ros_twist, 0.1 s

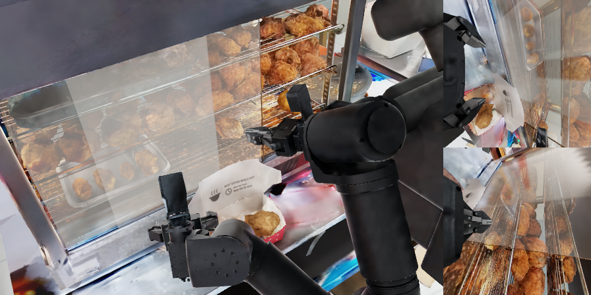R 327 193 258, 86 44 -26, 46 -89 0, 0. L 257 432 168, 76 -31 -58, -36 -93 2, 107. Camera -325 627 851, 69 -37 -62, -52 -85 -7

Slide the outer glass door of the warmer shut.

right_twist: {linear: {x: 0.038, y: -0.004, z: -0.001}, angular: {x: 0.00, y: 0.00, z: 0.00}}
right_gripper: {position: 0.000}
left_twist: {linear: {x: 0.000, y: 0.000, z: 0.000}, angular: {x: 0.00, y: 0.00, z: 0.00}}
left_gripper: {position: 0.107}
